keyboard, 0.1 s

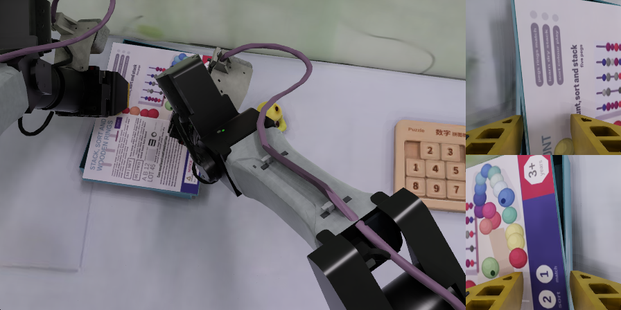R -45 772 350, -17 82 54, 92 33 -21, 34. L -182 767 384, 39 86 34, 92 -34 -19, 35. Camera 817, 0 94 35, 100 0 0

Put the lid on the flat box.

R> d5 f2 s1 l1 L> a5 w2 j1 x1
